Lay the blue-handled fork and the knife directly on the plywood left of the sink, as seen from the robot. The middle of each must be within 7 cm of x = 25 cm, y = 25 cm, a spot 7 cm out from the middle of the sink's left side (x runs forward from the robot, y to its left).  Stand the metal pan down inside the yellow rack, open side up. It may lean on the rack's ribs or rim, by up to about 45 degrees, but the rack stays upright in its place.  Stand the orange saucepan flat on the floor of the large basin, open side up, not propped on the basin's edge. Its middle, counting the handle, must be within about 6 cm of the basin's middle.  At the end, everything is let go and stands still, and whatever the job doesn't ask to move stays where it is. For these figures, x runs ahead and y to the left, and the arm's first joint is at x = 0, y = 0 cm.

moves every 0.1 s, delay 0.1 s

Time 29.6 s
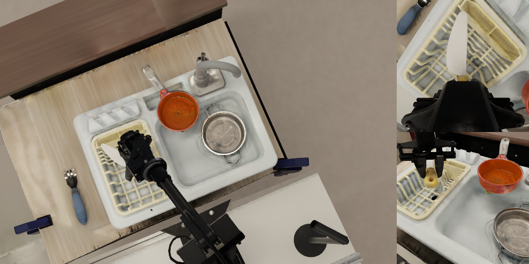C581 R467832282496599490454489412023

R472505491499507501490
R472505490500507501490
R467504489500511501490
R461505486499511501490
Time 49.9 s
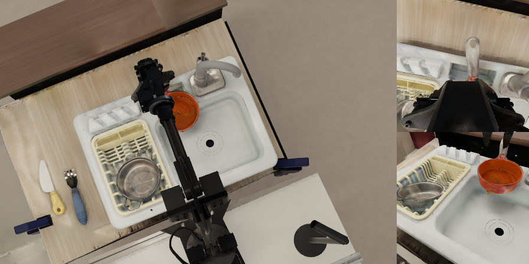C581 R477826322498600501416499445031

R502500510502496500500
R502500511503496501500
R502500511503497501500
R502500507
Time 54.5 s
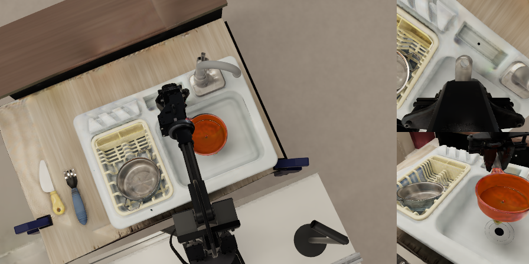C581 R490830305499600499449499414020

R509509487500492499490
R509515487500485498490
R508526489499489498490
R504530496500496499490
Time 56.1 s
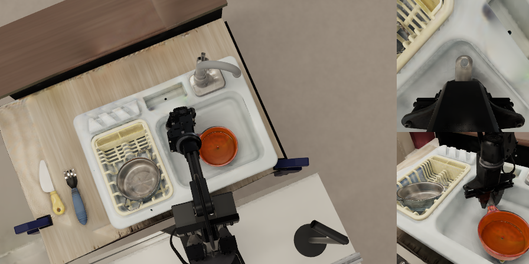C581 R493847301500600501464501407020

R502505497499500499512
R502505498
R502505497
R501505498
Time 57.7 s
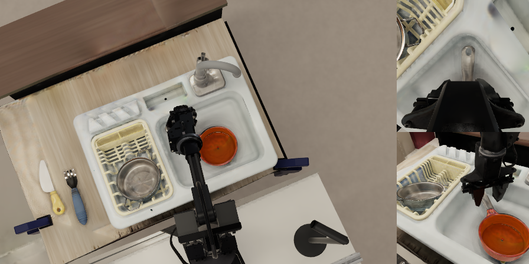C581 R493836298500600496464496407043

R484459464503500501508
R485476469502498500509
R492489480501498500506
R497495488
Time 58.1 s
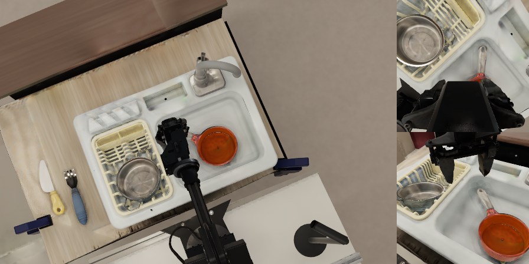C581 R488825290499600500463499407053

R498495489
R497495491
R497496491
R498496491
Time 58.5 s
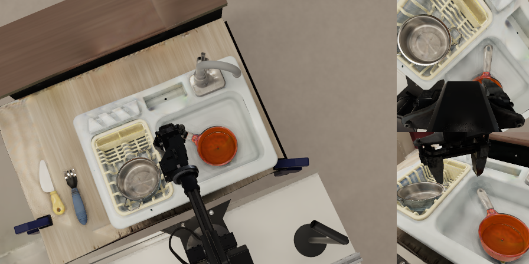C581 R487823287499600500463499407055

R498496490
R499497493
R500498496
R501499498
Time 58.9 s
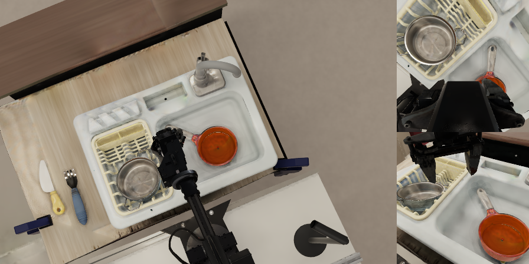C581 R486822285498600500463499407055

R501499498
R501499497
R500499498
hold
hold
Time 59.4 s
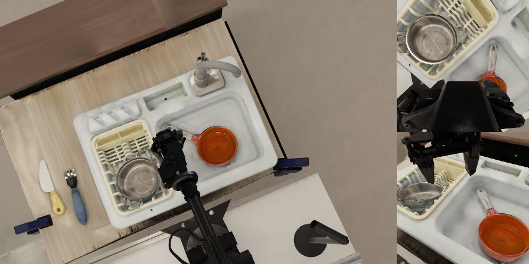C581 R486822284499600499463499407055

hold
hold
hold
hold
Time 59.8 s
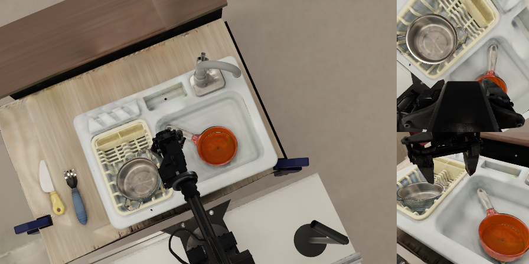C581 R487822284499600499463499407055

hold
hold
hold
hold
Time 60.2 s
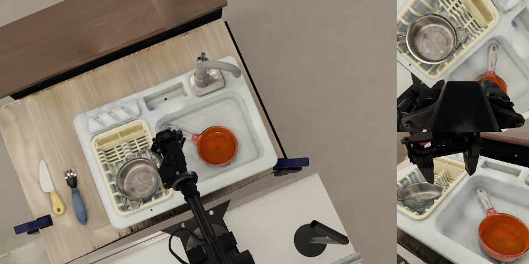C581 R487822284499600499463499407055

hold
hold
hold
hold
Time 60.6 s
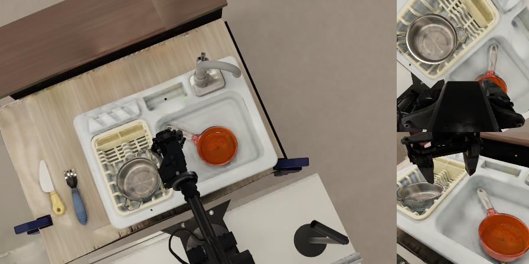C581 R487822284499600499463499407055

done
